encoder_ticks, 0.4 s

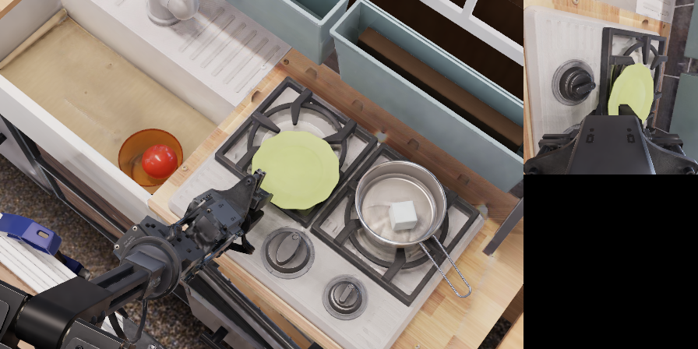R joints 14 -8 67 23 -16 -106, 251 42 50, 70 6 -71, 71 6 70, 18. Camera 10 -164 848, 31 25 -92, 63 -78 0
2206,1958,2805,2313,1870,844,18

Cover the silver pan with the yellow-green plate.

2268,1957,2790,2593,1840,655,17
